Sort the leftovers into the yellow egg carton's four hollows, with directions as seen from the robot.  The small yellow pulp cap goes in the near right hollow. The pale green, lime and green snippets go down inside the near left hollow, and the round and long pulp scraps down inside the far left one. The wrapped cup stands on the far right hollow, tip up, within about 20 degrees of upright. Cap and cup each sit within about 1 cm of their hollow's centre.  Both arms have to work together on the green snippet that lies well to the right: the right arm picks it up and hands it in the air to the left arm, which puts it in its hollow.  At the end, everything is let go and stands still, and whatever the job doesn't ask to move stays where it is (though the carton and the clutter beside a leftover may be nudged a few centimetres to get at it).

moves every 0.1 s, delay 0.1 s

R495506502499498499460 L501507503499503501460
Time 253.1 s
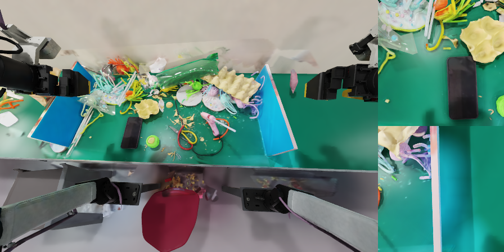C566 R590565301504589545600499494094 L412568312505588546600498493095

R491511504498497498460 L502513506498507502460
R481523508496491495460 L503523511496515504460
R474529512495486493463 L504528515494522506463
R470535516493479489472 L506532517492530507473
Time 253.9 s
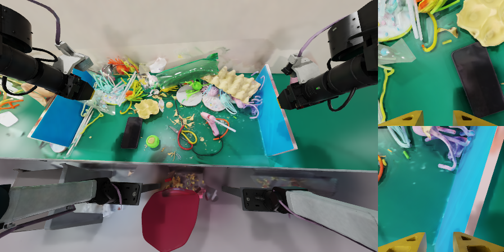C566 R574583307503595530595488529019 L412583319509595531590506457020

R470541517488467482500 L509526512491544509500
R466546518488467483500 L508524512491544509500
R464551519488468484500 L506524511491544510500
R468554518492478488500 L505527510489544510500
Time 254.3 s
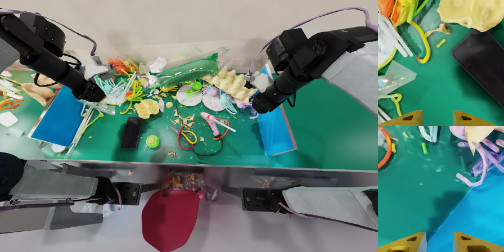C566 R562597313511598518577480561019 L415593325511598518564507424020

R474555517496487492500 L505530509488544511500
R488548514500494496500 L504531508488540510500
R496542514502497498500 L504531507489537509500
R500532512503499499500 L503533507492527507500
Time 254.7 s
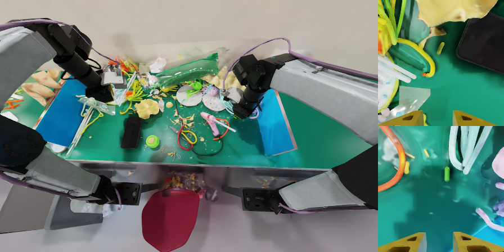C566 R554615316516598513565480573019 L417604331505600505528503404020

R501525511 L503536510494519504500
R502518508 L502540508496511502500
R502514505 L502546504496506501500
R502510502 L502541500497504500500
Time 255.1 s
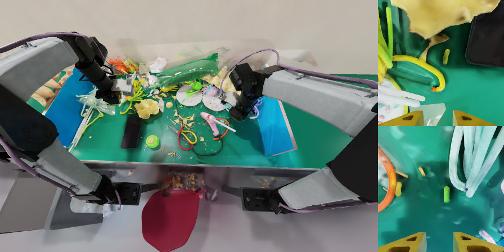C566 R554622319516598516565478573019 L417614334501600500511500401020

R503507500 L503532500498503500500
R503506499 L503522501
R503505498497499499500 L503517499
R503505497497499498500 L503513496497502500500
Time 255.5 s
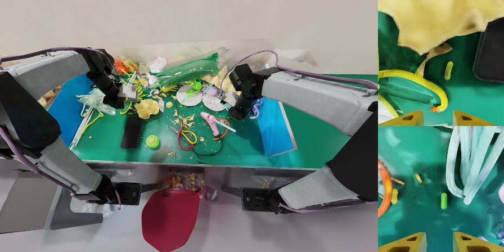C566 R554623320515597517565477573019 L417623335500600501510501400020

R503505497497499498500 L503510494496502499500
R502503497 L503508493496502499500
R502502497 L503508492495501499500
R501500498 L503508491495501499500
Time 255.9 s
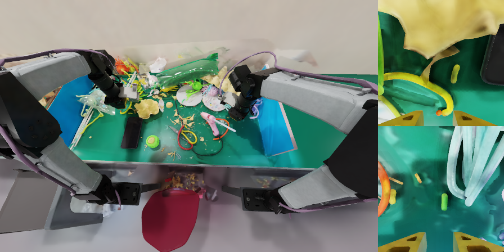C566 R554624320516597516564477573019 L417624336500600503509503400020

L503507490494501499500
L503506491495501499500
L502504492496501499500
L502502493497501499500
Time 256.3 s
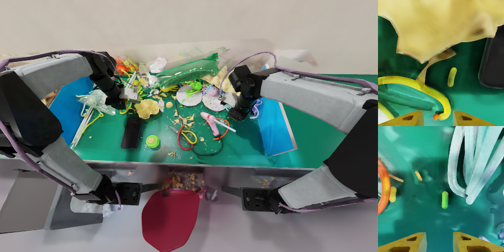C566 R554624320516597515564478574019 L417626336500600500509500400020

L501500495
L501500497
L501499499
hold
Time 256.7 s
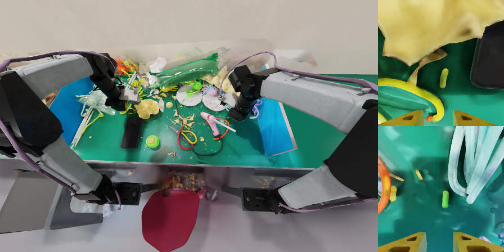C566 R554624319517597515564478574019 L418626334500600498508498400020

hold
hold
hold
R500504501500497501500 L500504500500504500500
R501508500500493501500 L500508499500508500500
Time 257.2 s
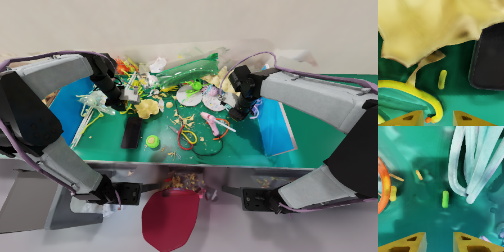C566 R554624319517597515564478574019 L418626334501600498508498400020

R502513500500490501500 L499512499500512500500
R502517499500489501500 L499515500501515500500
R501518501501491501500 L499516503502512500500
R500517504501494502500 L500518504503509500500
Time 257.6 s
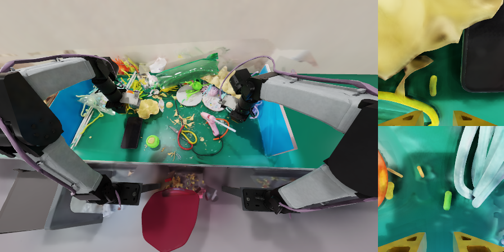C566 R556628319517597515557478579019 L418629332501600495497495400020

R500517506501497502500 L500519506503505500500
R501518506 L500520507503503500500
R501514505 L500518508503502500500
R502509506 L500517508503501501500
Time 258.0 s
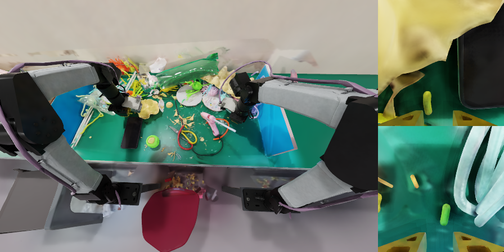C566 R557633320517597516555477581019 L418635331500600495491495401020

R500504505 L499514507503500501500
R499502503 L499512507503500501500
R497501502 L499508506503500501500
R496500502 L499506504
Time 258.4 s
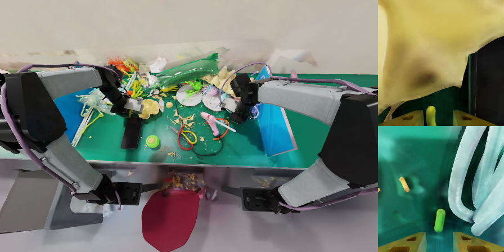C566 R558634321517597516555478581019 L418638332500600496491496400020

R496500502 L499505502
R496500501 L499504502
R497503501 L499504502
R498505501 L499504502
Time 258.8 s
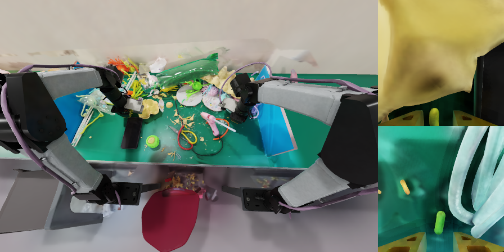C566 R558634321516597516555478581019 L418639332500600497491497400020

R499507500 L499504501
R500509498 L499504501
R500508497 L499504502
R500506496 L499504501
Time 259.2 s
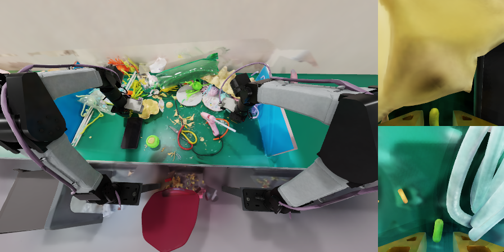C566 R557635322515597518555477581019 L418639332500600497491497400020

R500504497 L499504502
R500504496 L499504502
R500504496 L499504501
R500504496 L499504502
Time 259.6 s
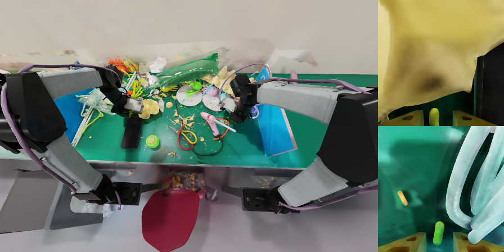C566 R557635322515597518555477581019 L418639332500600497491497400020

R500503497 L499504502
R500503497 L499504501
R500503497 L499504502
R500503497 L499504501
R500503498499500500495 L499503501501500500495
R500503499499500500495 L499502500501500500495
R501503500499500500492 L499502499500500500492
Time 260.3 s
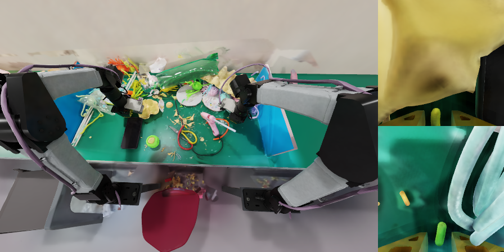C566 R557636322514597517555478581016 L418639333501600498491498400017

R501503500500500499493 L499502498500500501493
R501502500500500499495 L499502497499500501494
R501502500500500499495 L499502496499500501495
R501502500500500499495 L499502497499500501495
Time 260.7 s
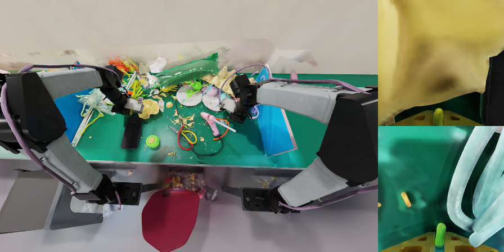C566 R557636322514598517555478581006 L418639333501600499491499400005

R501502500500500499495 L499502497
R502502499 L499502497
R502502499 L499502497
R500488498499500499506 L499489496499500501506
R498474496 L499475496
R498475497 L500475496
R499476500 L499476499
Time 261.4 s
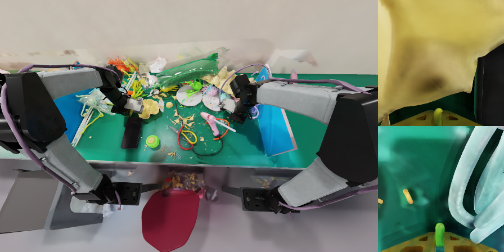C566 R557636321514598515555479581005 L418638332501600496491497400004

R497478504503500501500 L499479502
R497478506505500501500 L499481503
R496478508506500501500 L499481504503500501500
R496478509506500501500 L499481505504500501500
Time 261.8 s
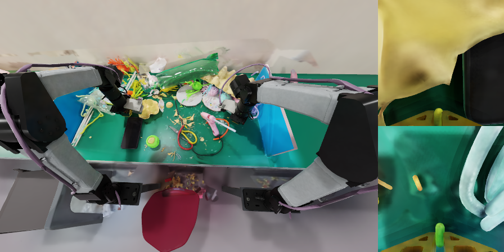C566 R558635319515598512554481582005 L418637331501600494490494401004

R496480509505500501500 L499483505504500501500
R497486506504500501500 L499487503
R499495501 L499494501
R500501498
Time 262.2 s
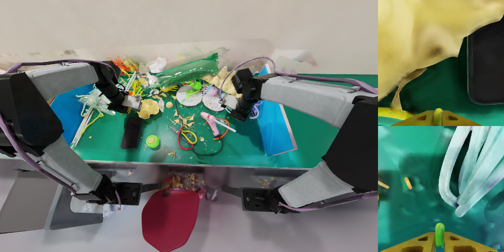C566 R556629322514597518555478581005 L418633333500600498490498400004

R500503498 L499502499
R500503498 L499502499
R501503499
R501503499
R501503499
R501503499
R501503498
R501503498
R501503498
R501502498
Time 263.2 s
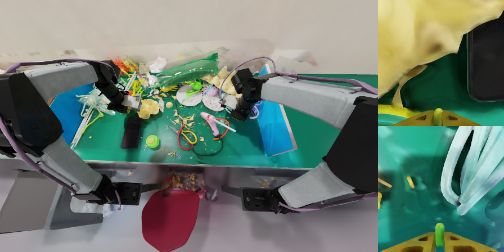C566 R556629321514598517555478581005 L418632332500600498490498400004

R501502499
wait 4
R499493498 L501492501
R498485497 L501484501
R490468499501499503500 L509471499500498500500
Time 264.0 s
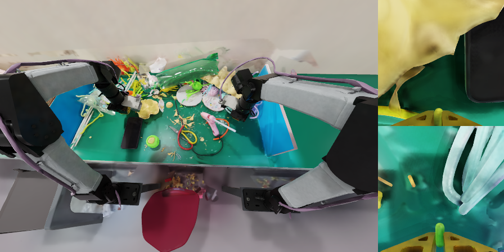C566 R557629321514598516555478581005 L418632332500600497490497401004

R483450503503497507500 L517459499501496500500
R472434510507492519500 L527461496501483500500
R465427512509488530500 L531469492500471500500
R460434510509484537500 L532481488499462499500
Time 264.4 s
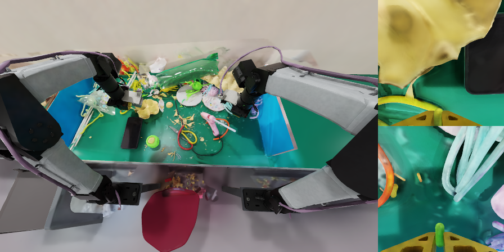C566 R552618322507598519554480582005 L424624332500600499496499400004

R458443508508482541500 L531489488498457499500
R453452509508480542500 L527491491500460500500
R447454510510478544500 L525493492500463500500
R440454514513478545500 L522496493500472500500
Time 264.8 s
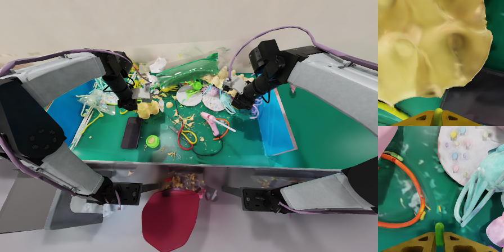C566 R544606323471593522548495587005 L433622329500600498529498404004

R437455516515478547500 L521500493500480500500
R435460516516479547500 L516510493500487500500
R435468515515479547500 L513518495501492499500
R433478513513479545500 L507521500502494499500
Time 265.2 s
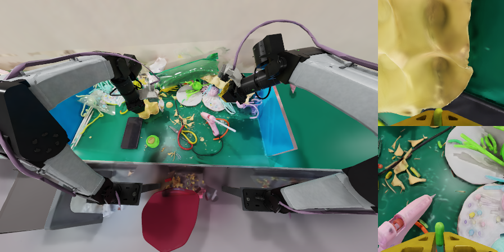C566 R529597327433571523534501594005 L439624326499600496545497411004

R429482513512480544500 L505519505503496499500
R430481511511483536500 L505514509504497499500
R436478510510486529500 L504513508503498499500
R451474510510491520500 L504510506
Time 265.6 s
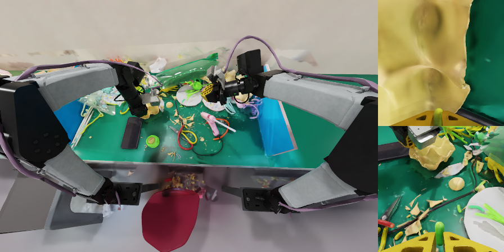C566 R510599331411543515520505598005 L440629325500600497547498412004

R464477509508494514500 L503508504
R476480507506496509500 L503507503
R481484507505497507500 L503506502
R487485506505497506500 L502506501
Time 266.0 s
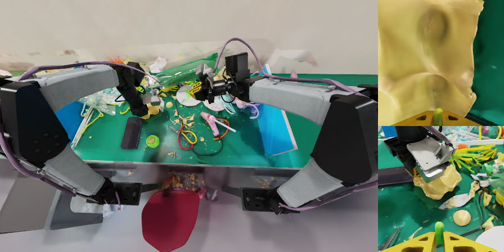C566 R500598332406533513515504599005 L440630326500600499548499412004

R491485506505498505500 L502505500
R493486505505498504500 L501504500
R494487505505498504500
R494487505505498504500
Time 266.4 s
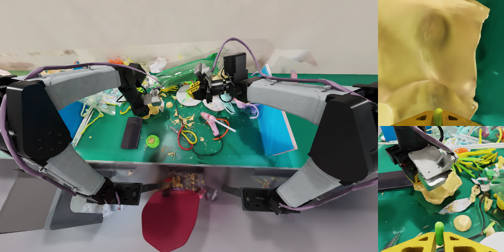C566 R498597332406531513515504599005 L441631327500600498549499413004

R494487505505497504500
R495489503504497503500
R497493501503498502500
R498497498
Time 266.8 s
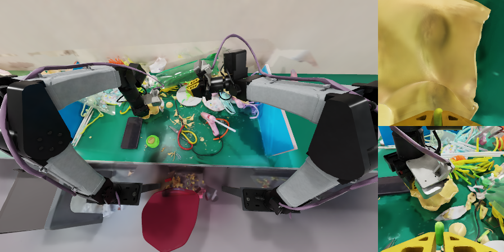C566 R497594334405529514514501599005 L441631327500600498549499413004

hold
hold
R501502499
hold
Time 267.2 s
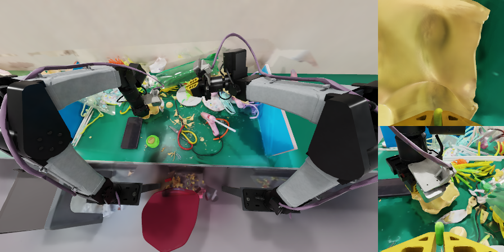C566 R496594334405528513513500599005 L441631327500600498549499413004

hold
R501502500
R501502500
R501502500
R501502500
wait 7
L500491500500500500514
L500482500500500500511
L503464501500500500506
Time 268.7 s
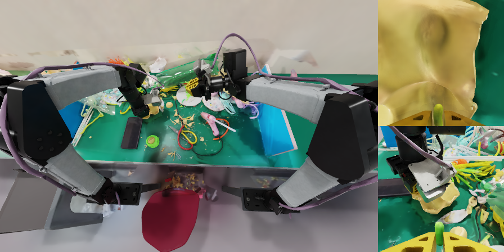C566 R496594334405528513513500599005 L441631326500600498549498413012

L506448502
L517440503503506490500
L526439501503511481500
L531446499504516473500
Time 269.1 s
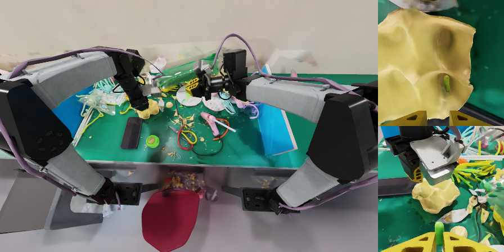C566 R496594334405528513513500599005 L445619330505600500546498411015

L535448500506520467500
L536451501508522463500
L536452503509524461500
L538450505511524459500
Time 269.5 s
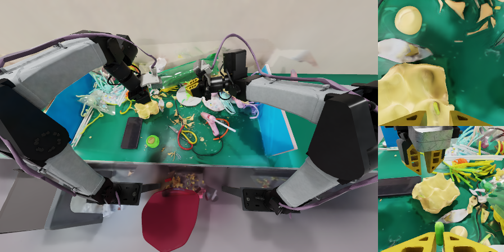C566 R496594334405528513513500599005 L455608332534594499528489405015

L541449505511525459500
L542454505509524461500
L542459505507522464500
L544463503505517472500
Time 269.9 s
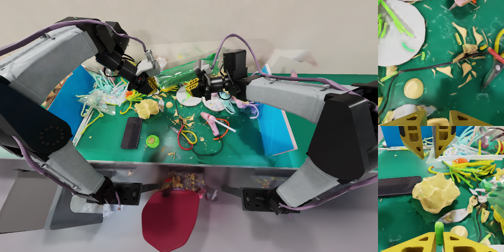C566 R497594334405528513513500599005 L466595335565576496502493400015

L547464501503511479500
L548473498502507487500
L548485496500504491500
L538496498499501494500
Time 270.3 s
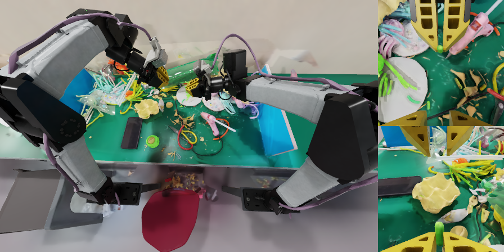C566 R497594334405528513513500599005 L480588336577564490489498401015

L529502503499498496500
L519504505499498497500
L514503505499498497500
L508501505500498498500
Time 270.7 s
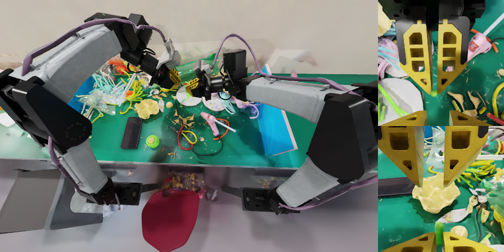C566 R497594334405528513513500599005 L490588335578562489488497401015

L505500504
L503500502
L501500502
L501500502
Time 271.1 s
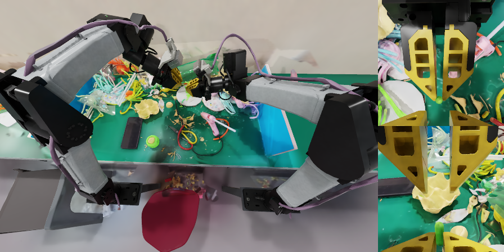C566 R497594334405528513513500599005 L491588335578561490489497401015

L501500502
hold
hold
hold
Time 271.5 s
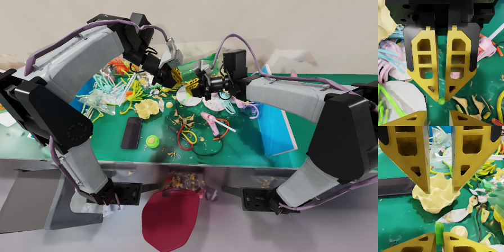C566 R497594334405528513513500599005 L491588336578561490489498401015

hold
hold
hold
L506504498
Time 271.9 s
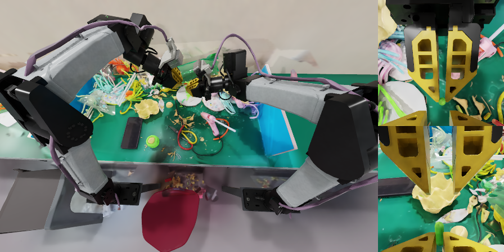C566 R497594334405528513513500599005 L491588336579561490489498401015

L511508497
L513509496
L514505497
L509499500503499499500
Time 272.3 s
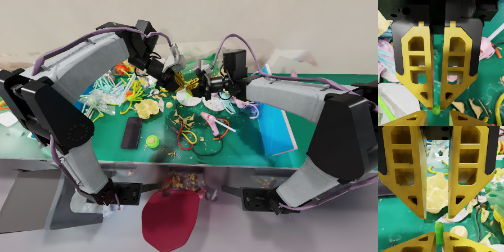C566 R497594334405528513513500599005 L494593335579561488489494401015

L503495502504499499500
L501492501504499499500
R499497500 L501490500504500500500
R498496499 L500490499503500500500
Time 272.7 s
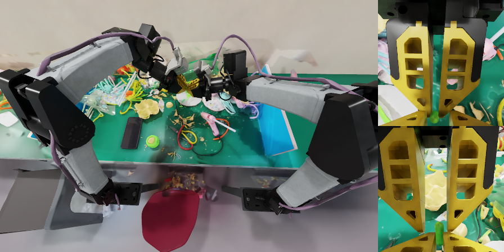C566 R497595334405529513514501599005 L495595335579560488490494401015

R498496499 L500490499503500500500
R498496499 L500490499504500500500
R498496499 L500490500504500500500
R498497499 L500490499503500500500
R499497499 L499493500
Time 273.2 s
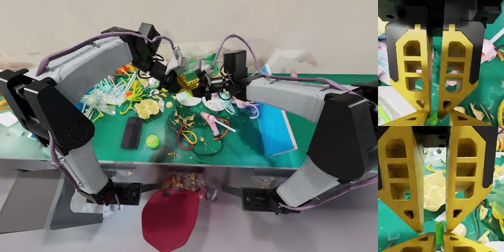C566 R497595334405529514514500599005 L495594334579560488489495401015

R499498499 L499495501
L499498502
L499499502
L499498502
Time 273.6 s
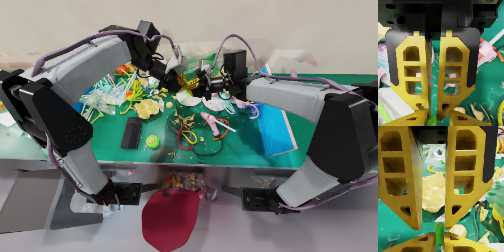C566 R497594334405528513514500599005 L495592334579560489489496401015

L500498501
hold
hold
hold
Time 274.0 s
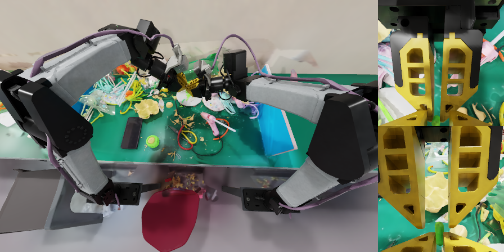C566 R497594334405528513513500599005 L495592335579560490490497401015

L500500501500500500495
L500500501500500500495
L500500501500500500494
L500501501500500500495
L500502500500500500495
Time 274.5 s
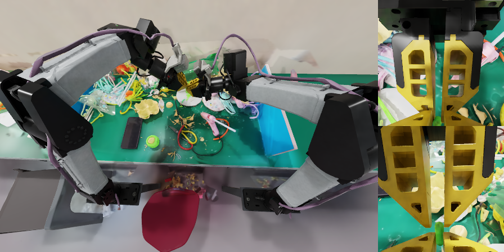C566 R497594334405528513513500599005 L496591335579560490490498401006

L500502500
L500502500
L500503499
L500503499
L500503499
L500503499
L500503499
L500503499
L500503499
L500503499
L500502499
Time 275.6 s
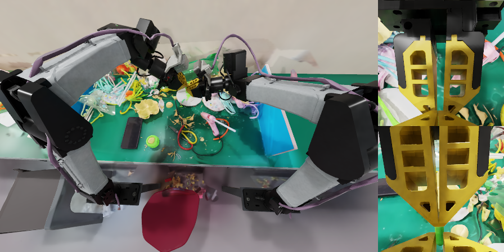C566 R497594333405528512513501599005 L496591335579560491490498401000

L500502499
hold
L500501500499500500513
L500501500499500500513
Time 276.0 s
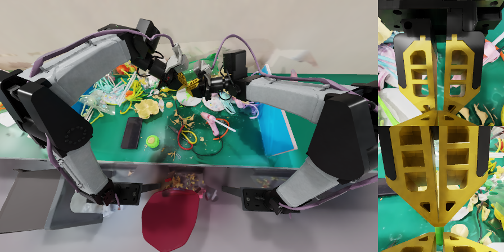C566 R497594334405529513513501599005 L496592335579560491490498401002

L500501500499500500510
R500502499
R501504498
R501504498
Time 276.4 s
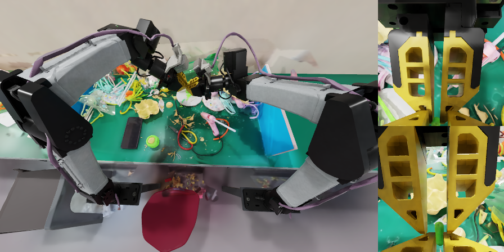C566 R497593334405528513513499599005 L496592335579560491490498401013

R501504498
R501504498
R501504498 L497503501
R501503498 L495506502
R501503498 L495506502
R501503498 L498506501
R500503498 L498505501
